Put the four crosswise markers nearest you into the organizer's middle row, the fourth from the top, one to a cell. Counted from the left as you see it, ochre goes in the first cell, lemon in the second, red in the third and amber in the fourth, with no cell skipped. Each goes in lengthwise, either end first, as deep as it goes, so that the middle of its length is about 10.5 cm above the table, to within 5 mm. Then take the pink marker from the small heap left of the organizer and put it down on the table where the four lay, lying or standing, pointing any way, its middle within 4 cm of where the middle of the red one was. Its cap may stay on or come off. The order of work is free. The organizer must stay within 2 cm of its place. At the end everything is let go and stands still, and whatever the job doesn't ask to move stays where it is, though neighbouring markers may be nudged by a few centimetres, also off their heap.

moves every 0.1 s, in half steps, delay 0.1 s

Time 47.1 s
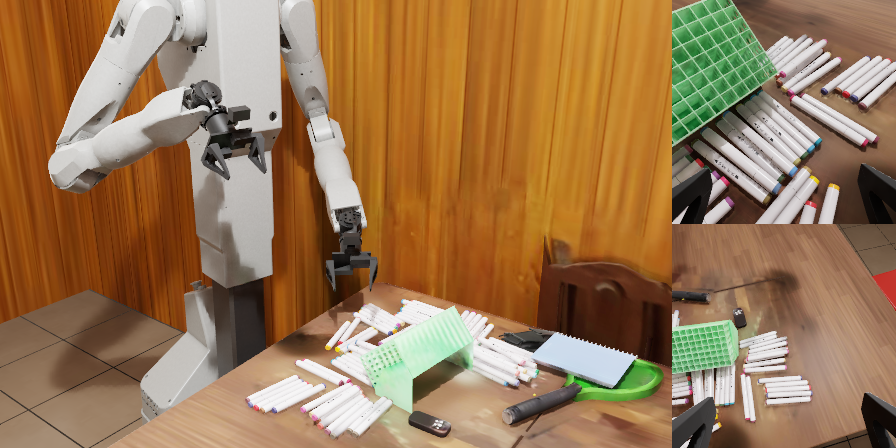C520 R451600606550563440422502437089e335617672 L508690648500550413400502501089e483622793 E508566

L486540538520528495500e579474506
L495540545520524495500e575472507
L501540551520522495500e569470507
L505538553519520496500e562470505
L514530550517516495500e554472505
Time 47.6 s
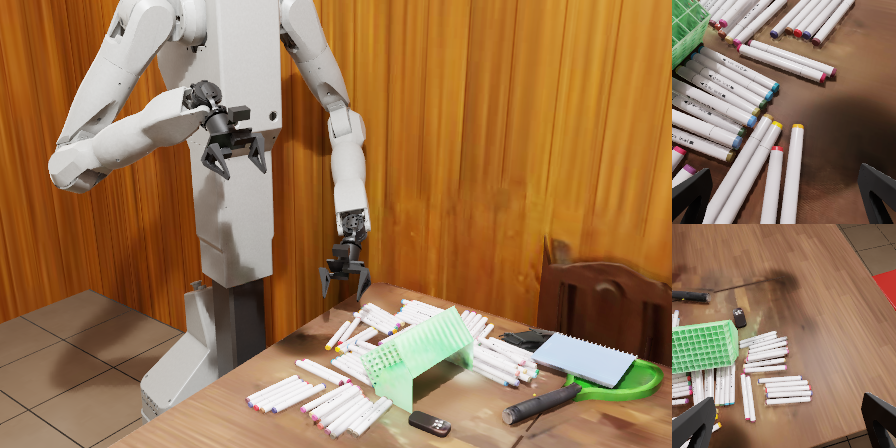C520 R451600605550563440422502437089e335617672 L501701658482564425403502526089e500616795 E508566

L517526545516514496500e545474505
L514522539514512498500e535478503
L512514530510508499500e527482502
L508506517506504497500e515488502
L504502507e507492502
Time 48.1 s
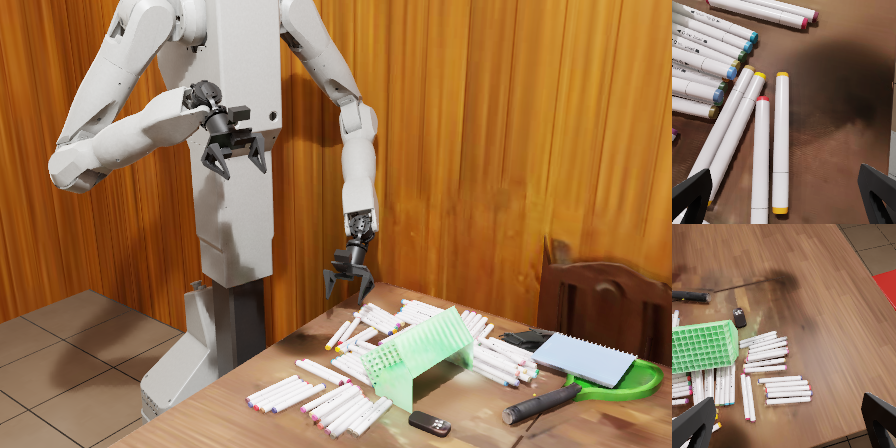C520 R451600605550563440422502437089e335617672 L503708668476572435407501536089e509612796 E508566

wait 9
L500496500
L500496500
L500496500
L500496500
L500496500
L500496500
L500496500
L500496500
hold
hold
hold
hold
hold
hold
hold
hold
L504514502500500500460
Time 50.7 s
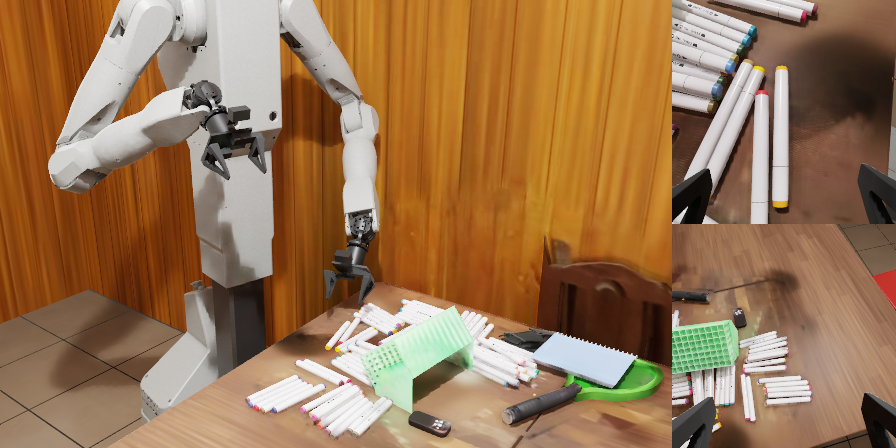C520 R451600605550563440422502437089e335617672 L503708668476572436407501536089e510612796 E508566

L508530503500500500460
L508536503500500500460
L497522497499502501468
L495514494497502503484
L497512494499500501495
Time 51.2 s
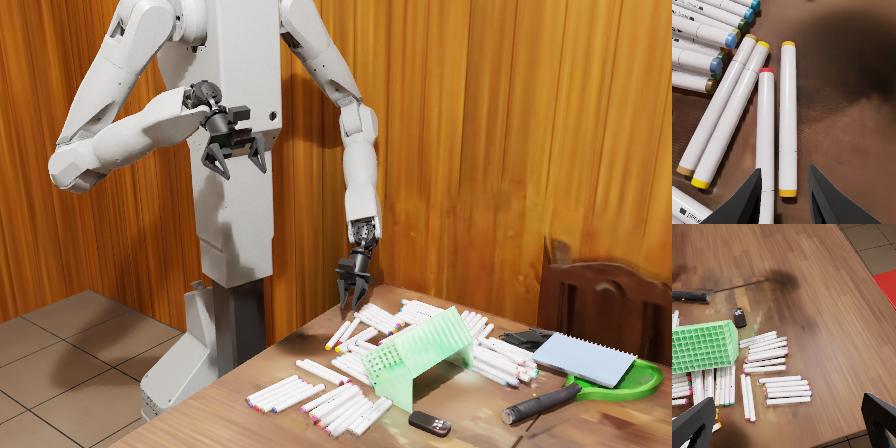C520 R451600605550563440422502437089e335617672 L506715670476573436407501536025e509613794 E508566

L499514496
L494512497
L493512495
L496512496
L497508494
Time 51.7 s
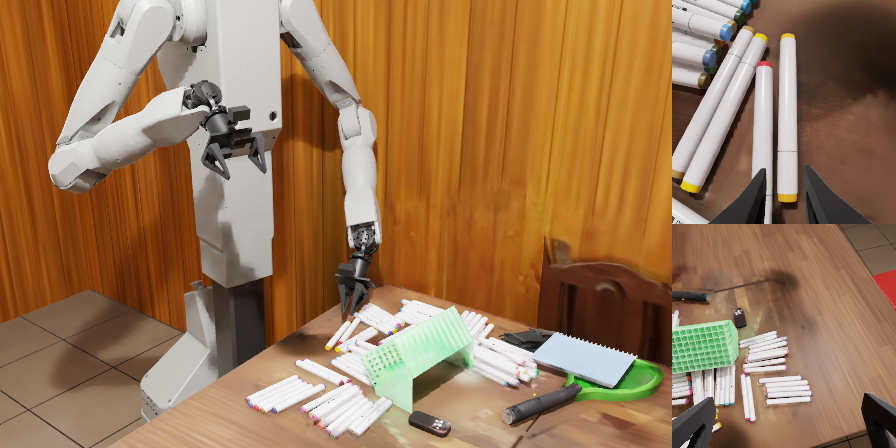C520 R451600605550563440422502437089e335617672 L506719670476573436407500536022e508614792 E508566

L495500494
L496496493
L496496496
L494496497
L494496497
L497496497
L497496497
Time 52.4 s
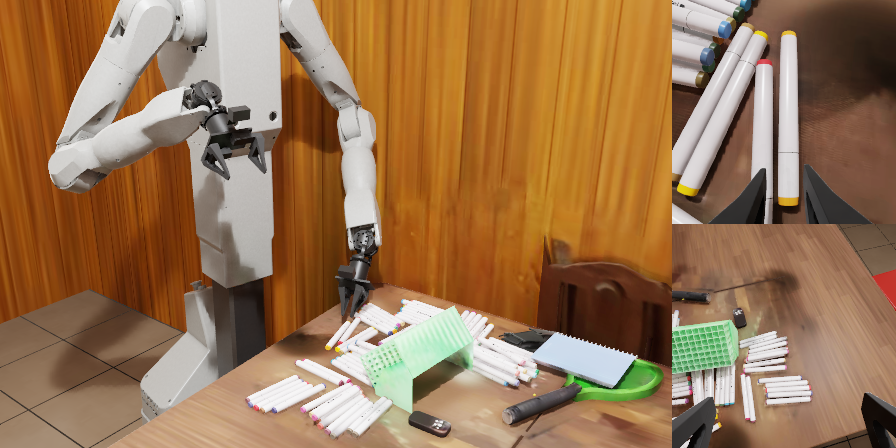C520 R451600605550563440422502437089e335617672 L506720669476573436407500536022e508615791 E508566

hold
hold
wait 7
L494510500
L492518500
L487522498
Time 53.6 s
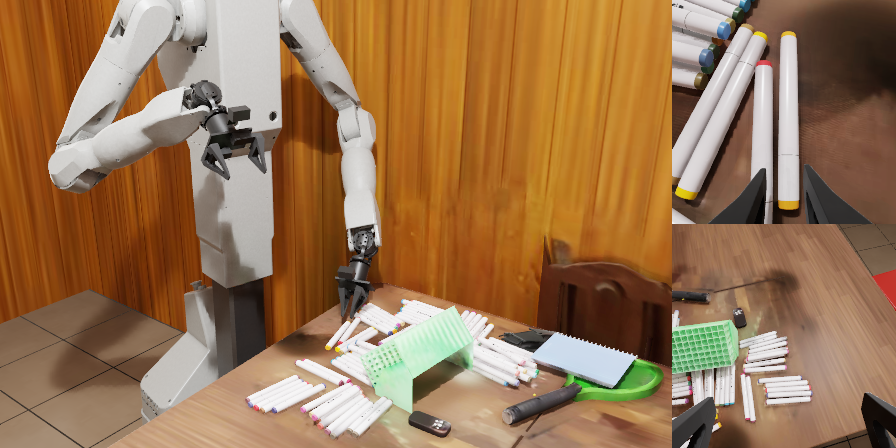C520 R451600605550563440422502437089e335617672 L506720669476573436407501536022e507615791 E508566

L490510498
L497506497
L503508497
L504514499
L499508499
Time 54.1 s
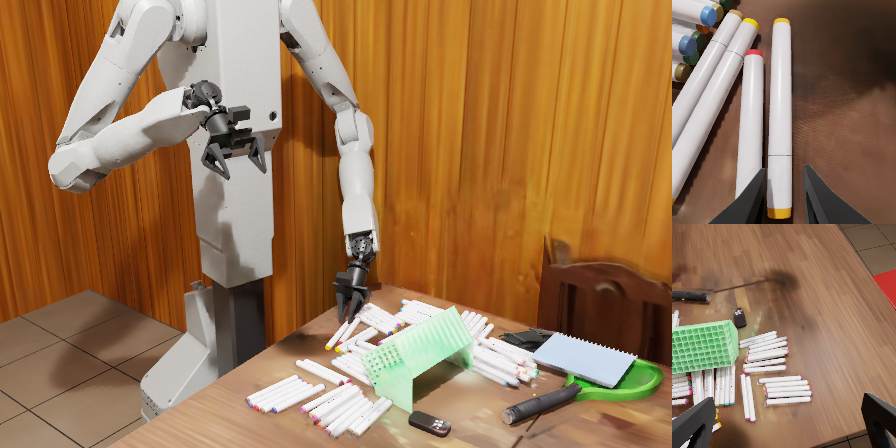C520 R451600605550563440422502437089e335617672 L504725669475573436407500536022e505617788 E508566

L496504498
L499506499
L501506499
L500504500
hold
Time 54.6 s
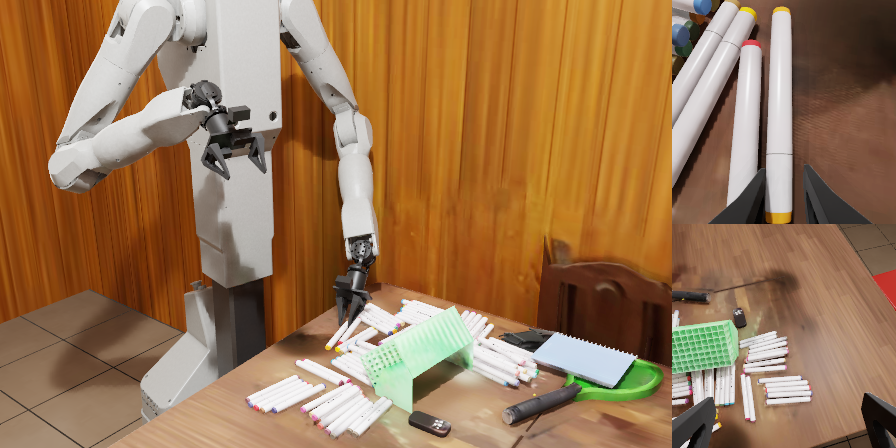C520 R451600605550563440422502437089e335617672 L504727669476573436407500536022e505617787 E508566

hold
hold
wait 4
L500498500500502500477
L500498500500502500477
L501496499500500500487
